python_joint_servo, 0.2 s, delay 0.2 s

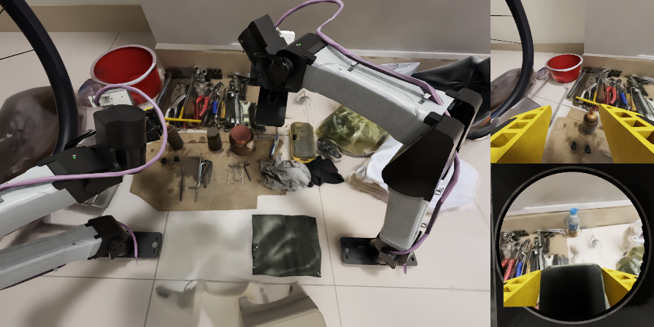R joints 45 120 116 -50 40 40, 443 -68 240, 78 -13 -61, -15 -99 1, 81. L joints -39 56 37 -11 -56 -23, 294 303 238, 89 36 -28, 36 -93 -4, 63. Camera -33 3 613, 46 2 -89, 3 -100 -1
right.servo_j([0.789, 2.089, 2.031, -0.865, 0.701, 0.691])
right.gripper.move(0.081)
left.servo_j([-0.673, 0.974, 0.644, -0.196, -0.986, -0.408])
left.gripper.move(0.063)

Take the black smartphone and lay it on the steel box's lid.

right.servo_j([0.788, 2.108, 2.052, -0.874, 0.720, 0.709])
right.gripper.move(0.040)
left.servo_j([-0.869, 1.095, 0.622, 0.080, -1.016, -0.333])
left.gripper.move(0.064)
